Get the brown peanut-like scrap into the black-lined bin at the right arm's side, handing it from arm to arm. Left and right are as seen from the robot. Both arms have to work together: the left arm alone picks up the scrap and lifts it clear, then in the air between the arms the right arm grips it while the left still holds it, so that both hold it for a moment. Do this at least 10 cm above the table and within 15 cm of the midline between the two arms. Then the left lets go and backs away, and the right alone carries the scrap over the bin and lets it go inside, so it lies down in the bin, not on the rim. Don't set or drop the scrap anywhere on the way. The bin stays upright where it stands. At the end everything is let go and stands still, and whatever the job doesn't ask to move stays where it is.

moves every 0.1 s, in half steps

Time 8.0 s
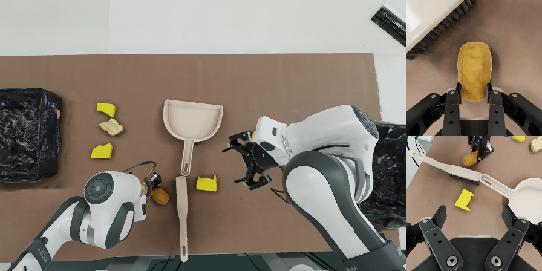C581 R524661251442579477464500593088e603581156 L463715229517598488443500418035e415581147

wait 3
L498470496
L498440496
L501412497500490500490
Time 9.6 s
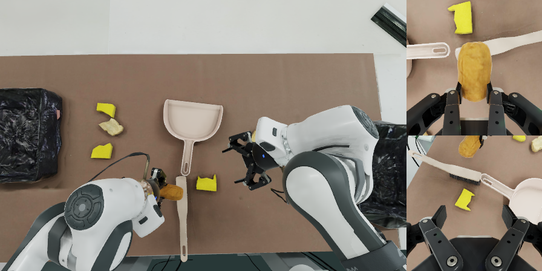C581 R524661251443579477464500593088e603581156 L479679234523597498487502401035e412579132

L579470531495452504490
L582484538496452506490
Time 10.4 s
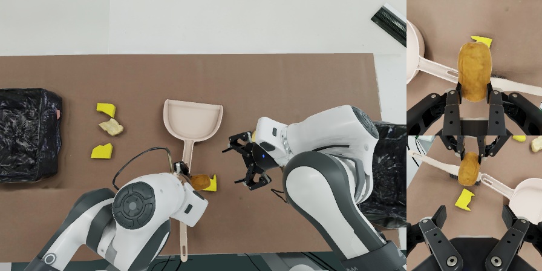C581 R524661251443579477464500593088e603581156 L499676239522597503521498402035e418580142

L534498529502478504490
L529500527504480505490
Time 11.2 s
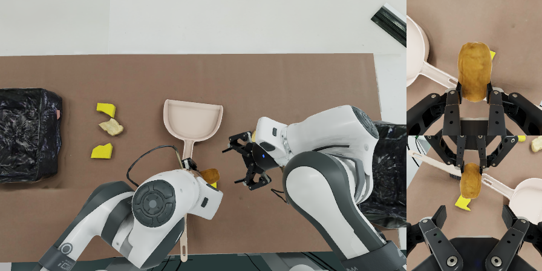C581 R524661251443579477464500593088e603581156 L506675243521598505533498405035e420581147

L515502515503490503490
L512502512504492505490
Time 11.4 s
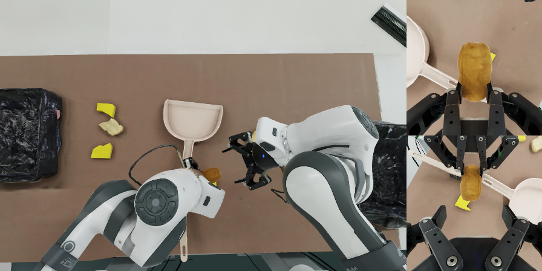C581 R524661251443579477464500593088e603581156 L506675243521598505534498406035e420582148

L507502512504494505490
L507500510504494505490
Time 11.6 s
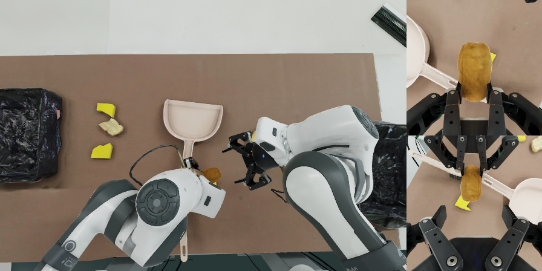C581 R524661251443579477464500593088e603581156 L507675243521598506534498406035e420582148

L507500510503494503490
L507502510503494503490
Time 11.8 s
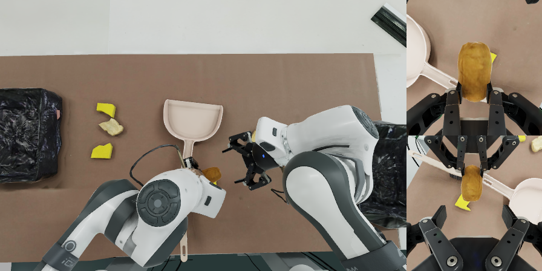C581 R524661251443579477464500593088e603581156 L507675243521598506534499406035e420582148

L506502508502494504490
L504502505
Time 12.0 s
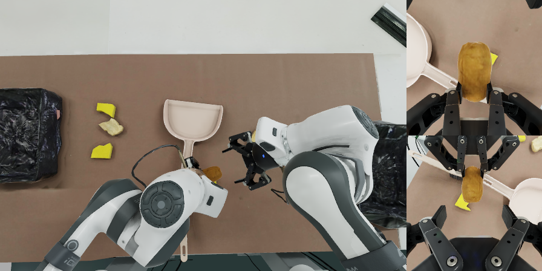C581 R524661251443579477464500593088e603581156 L507675244520598507536500407035e421582149

L502502504
hold
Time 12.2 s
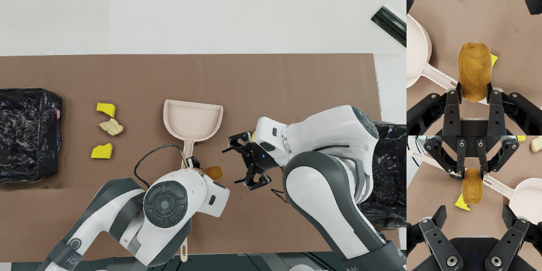C581 R524661251443579477464500593088e603581156 L508675244519598507536500407035e421582149

L496500502
L496498500
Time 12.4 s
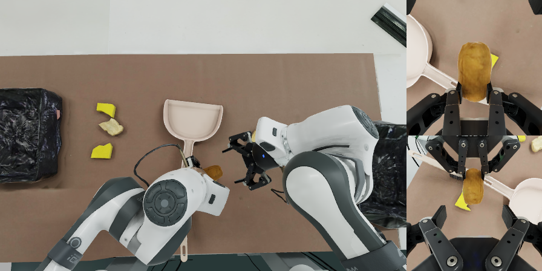C581 R524661251443579477464500593088e603581156 L508675245519598507537500407035e421582149

L497498499
hold
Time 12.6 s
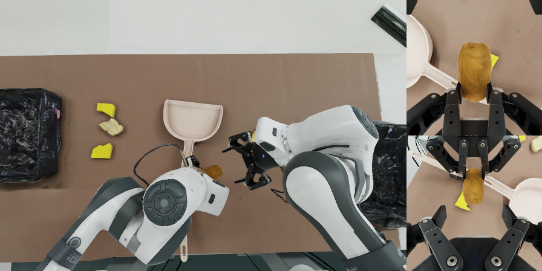C581 R524661251442579477464500593088e603581156 L508675245519598507537500407035e421582149

L498498496
L498498496
L497498497
L497498497
R487518495 L497498497
R474536490 L497498497
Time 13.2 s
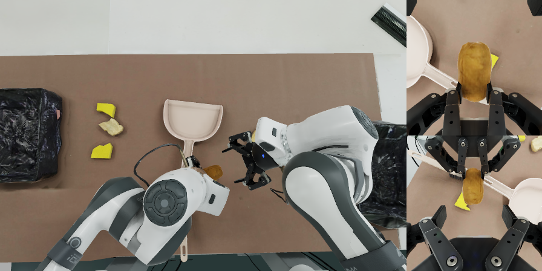C581 R524662251443579478464500593088e603581155 L508675245519598507537500407035e421582149

R463548486 L497498497
R458552483 L497498497
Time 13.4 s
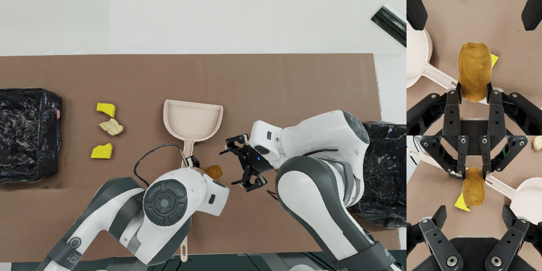C581 R522665249443579478464500593088e602581155 L508675244519598507537500407035e421582149

R460544489
R465536494
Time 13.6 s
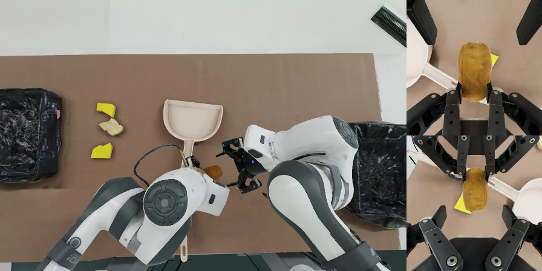C581 R520668248444580478464500593088e602581156 L508675244519598507537500407035e421582149

R468530497
R470526500
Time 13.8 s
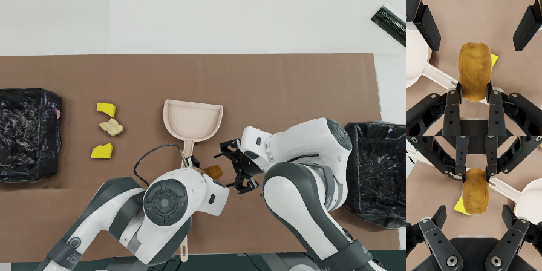C581 R519670247444580478464500593088e601581156 L508675244519598507537500407035e421582149

R471522499
R474520500
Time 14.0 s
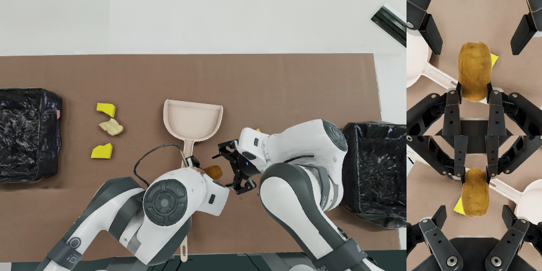C581 R518671247444580478464500593088e601581156 L508675244519598507537500407035e421582149

R474520500
R474520500
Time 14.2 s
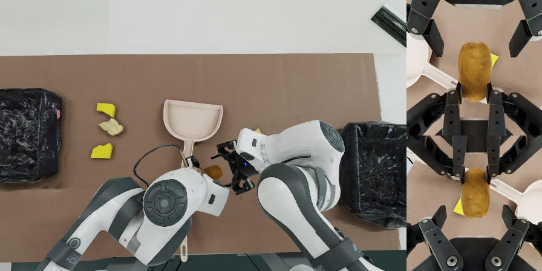C581 R517673247444580478464501593088e601581157 L507675244519598507537500407035e421582149

R474520500
R477514501
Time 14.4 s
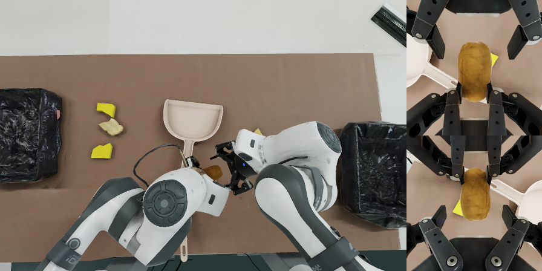C581 R516674246444580478465501594088e600581157 L507675244519598507537500407035e421582149

R479510503
R482506504
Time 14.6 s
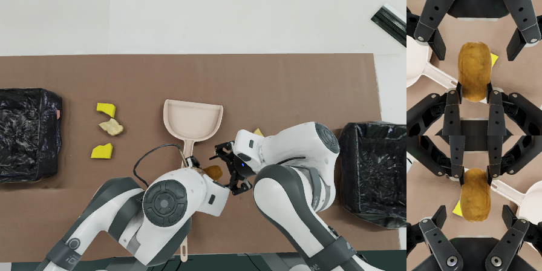C581 R516674246444580478465501593088e600581157 L507675244519598507537500407035e421582149

R485506505
R485506505
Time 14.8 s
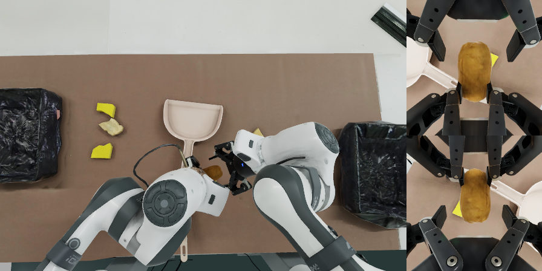C581 R515674246444580478465501594088e600582157 L507675244519598507537500407035e421582149

R486506504
R491504504501498502460
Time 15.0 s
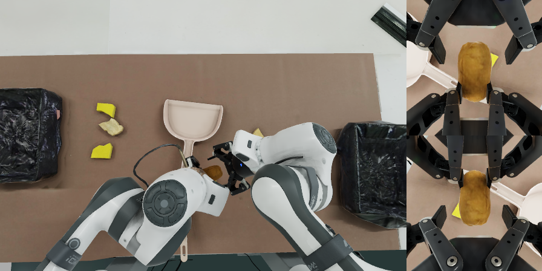C581 R514675246443579478464500593088e600582158 L507675244519598507537500407035e421582149

R496500506501500502460
R498496505500500500460
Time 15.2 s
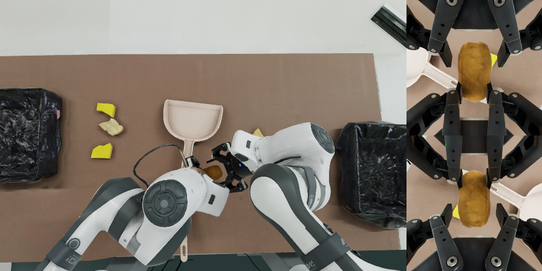C581 R514676246443579478464500593064e600582158 L507675244519598507537500407035e421582149

R500494504500500500460
R500494504500500500460
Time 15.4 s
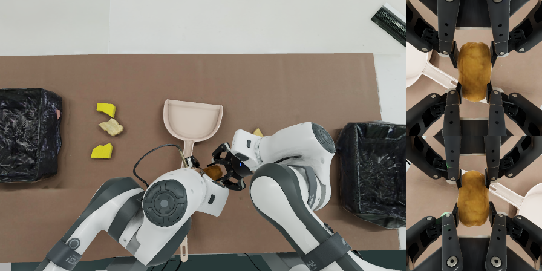C581 R514675246443579478464500593042e600582158 L507675244519598507537500407035e421582149

R499496503500500500460
R501498502500500500463 L504500498
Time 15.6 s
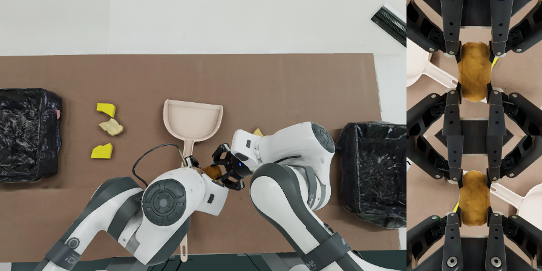C581 R514675246443579478464500593037e600582158 L507675245519598507537500407035e421582149

R501498502500500500463 L503500497
R501498502500500500463 L503500497
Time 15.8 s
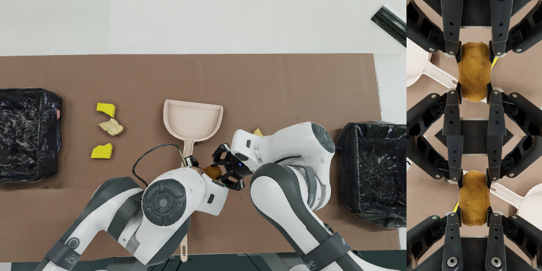C581 R514675246443579478464500593037e600582158 L507675245519598507537500407035e421582149

L503500497
L503500497
L503500497
L503500497
L503502497
L503502497
L503502497
L503502497
L503502497
L503502497
L504502498
L504502498
L504502498
L503502497
L503502497
L503502497
hold
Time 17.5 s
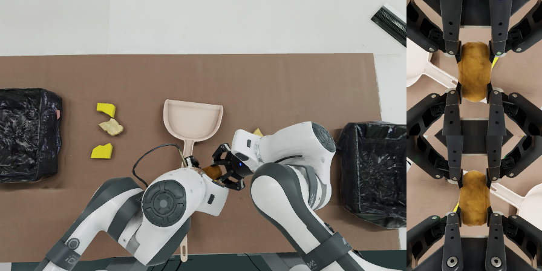C581 R514675246443579478464500593037e600582158 L507675245519598508537500407035e421582149

L501500497499502498540
L501500497499502498540
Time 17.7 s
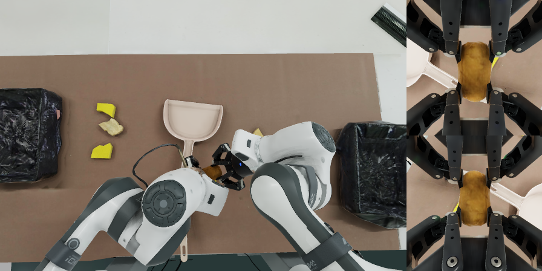C581 R514675246442579478464500593037e600582158 L507675244519598507537500407040e421582149

L501500497499502498540
L499498503500500500540
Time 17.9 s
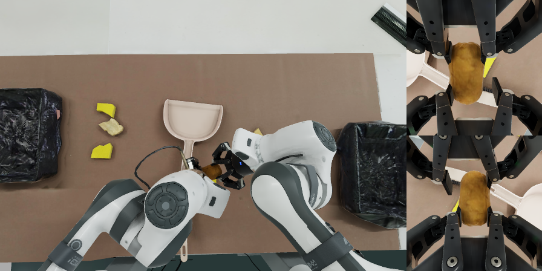C581 R513674247442579478464499593037e600582159 L508676243519598507536499407065e421582149

R500504496 L488466507502500499529
R503508492 L478434510502498499516
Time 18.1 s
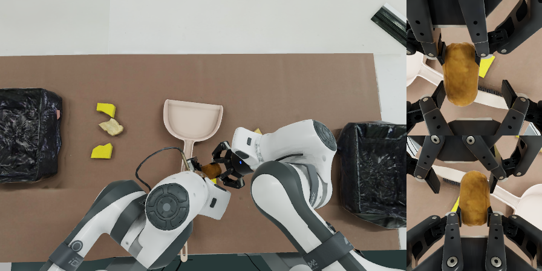C581 R513674248442579479464499593037e599582159 L508675242519598507536499407085e421582148

R504510489 L474428511
R533510490 L460416504
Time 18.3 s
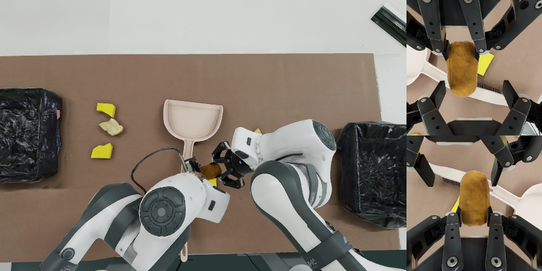C581 R513674248442579478464499593038e599582159 L507670242520598507536500407087e420581145

R563506490498502496490 L450412500
R586504491498504496490 L445414498
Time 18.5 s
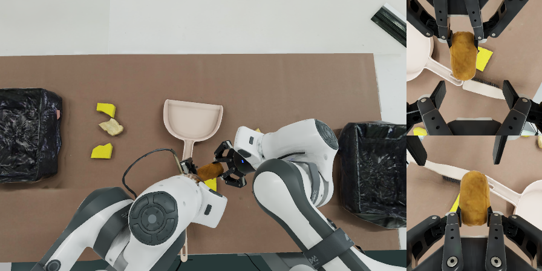C581 R516675249442579479466500594038e600582159 L504665241520598507536500407087e418580142

R605500485500504496490 L432418495
R613494475 L422426492
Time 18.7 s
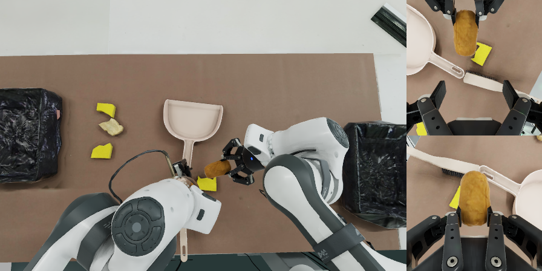C581 R523676251442579480468500595038e601582158 L501659239520598507536500407087e417580138

R613490468501502493490 L418434488
R614490466501500493490 L417444486
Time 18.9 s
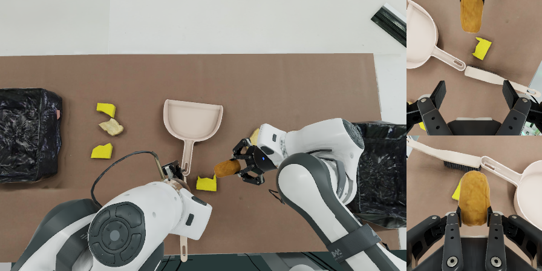C581 R528676251442579481469500595038e603581157 L497655238520598507536500407087e415580135

R614492466501500493490 L418452481
R609494465501500493490 L422458482
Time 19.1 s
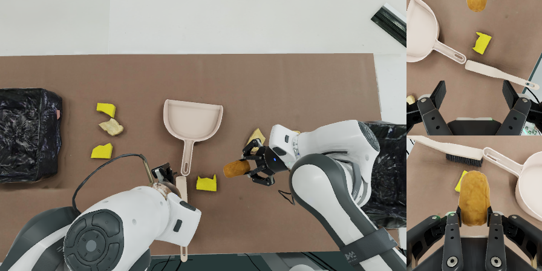C581 R538675251442580482471500596038e605580153 L491651236520598507536500407087e413579130

R610496467501500493490 L441470489
R610496467501500493490 L460480498
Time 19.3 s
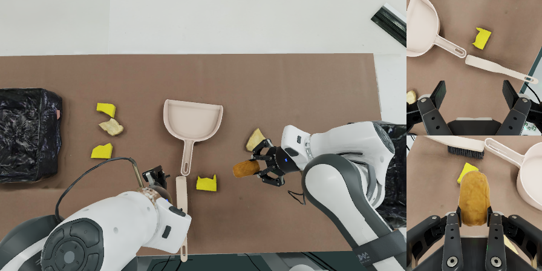C581 R545675251443581483472500596038e607580151 L487649235520598508536500407087e412579127

R606496467501500493490 L476490504
R607496466499500494490 L484494507
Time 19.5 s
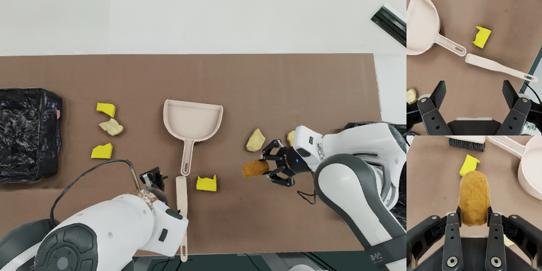C581 R552675251444581484474500596038e608579150 L486649234519598508536500407087e412579125

R607496466499500494490 L487494510
R606494467500500496490 L487492510
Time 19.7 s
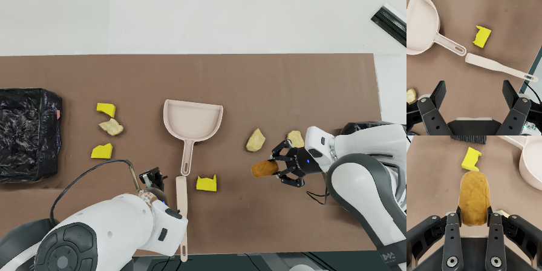C581 R559675250444582485475501597038e609579148 L486649234519598508536500407087e411579125

R606494467502500495490 L489492509
R606494467501500493490 L492492508
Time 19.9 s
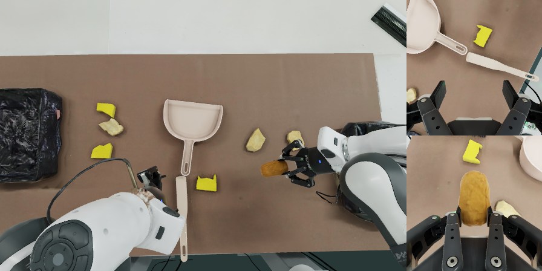C581 R567675251445582486476500597038e610579147 L485649235519598508536500407087e411579125

R601494467499500494490 L496492506
R600494465499500494490 L502494504
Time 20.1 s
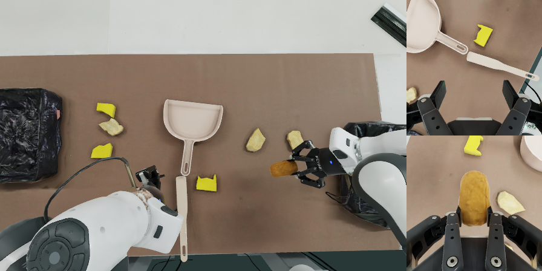C581 R574675250445583487478501597038e611579146 L484649235520598507537500407087e411579126

R601496467500500496490 L503496501
R599496468500500496490 L503498501
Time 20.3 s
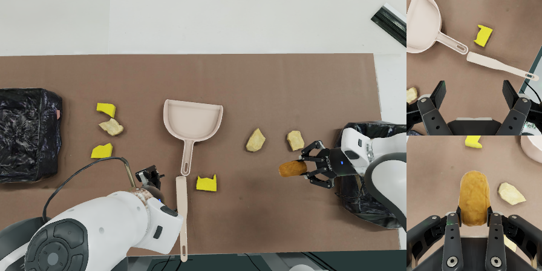C581 R581675251446583488479500598038e612578145 L484648235520598507536500407087e411579126

R601496467500500496490
R601496467499500494490
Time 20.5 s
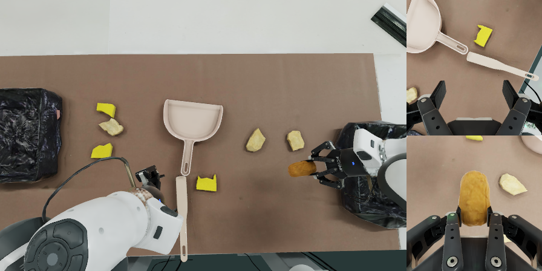C581 R589675250446584489480500598038e613578145 L484648235520598507536500407087e411579126

R597494467499500494490
R597492468500500496490
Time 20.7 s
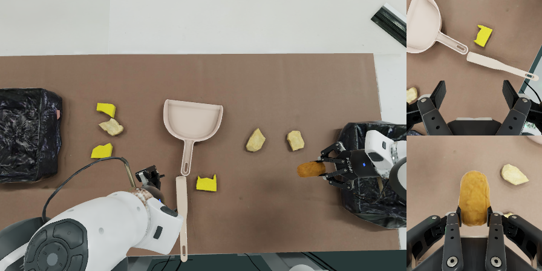C581 R596675250447584490482500598038e614578144 L484648235520598507536500407087e411579126

R598492470500500496490
R595490472500500496490
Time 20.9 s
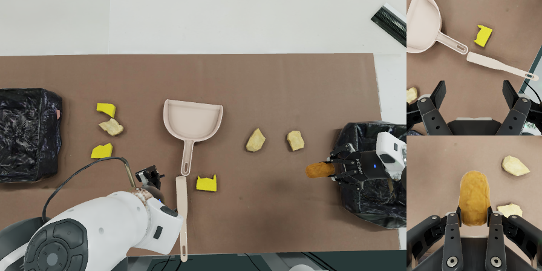C581 R603676249448585491483500599038e615578144 L484648235520598507536500407087e411579126

R596490475499500494490
R597488477498500495490
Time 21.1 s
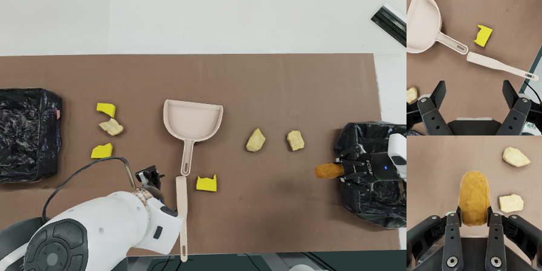C581 R610675249448585493485500599038e616578143 L484648235520598507536500407087e411579126

R595490478498500495490
R599492481
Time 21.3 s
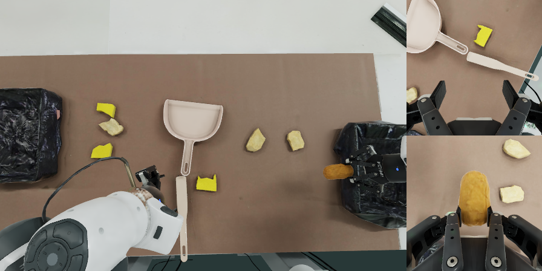C581 R617675248449586494487499599038e616578143 L484648235520598507536500407087e411579126

R600496485498500495490
R598498485
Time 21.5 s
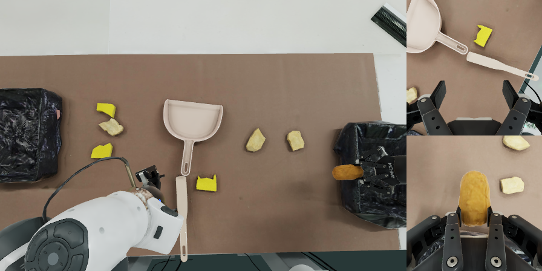C581 R624674248450586495488498599038e617579144 L484648235520598507536500407087e411579126

R599500487496500495490
R601500486496500495490
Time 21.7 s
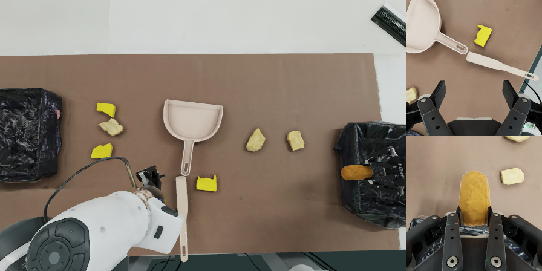C581 R631674248450587496490498599038e618579145 L485648235520598507536500407087e411579126

R599500487496498495490
R599500487496498495490
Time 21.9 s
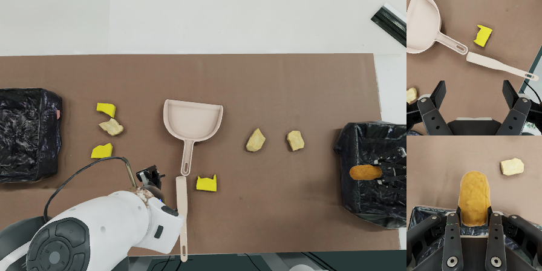C581 R639674248451587497491498600038e619579147 L485648235520598507536500407087e411579126

R601502486496498495490
R597502488494498496490
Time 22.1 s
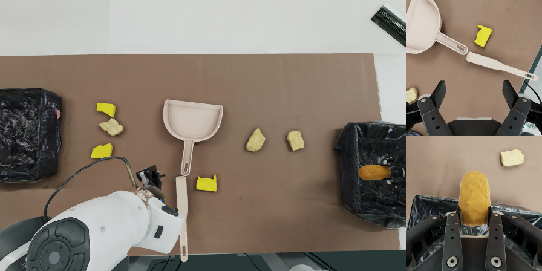C581 R646674248452587498492497600038e620580149 L485648235520598507536500407087e411579126

R597512488494498496490
R597522488494496496490
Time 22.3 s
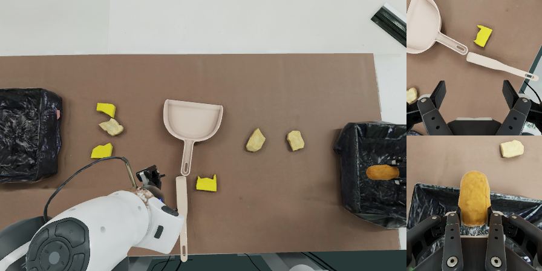C581 R653675248452588499493497600038e621580152 L485648235520598507536500407087e411579126

R593528488494496496490
R586544487493494499490
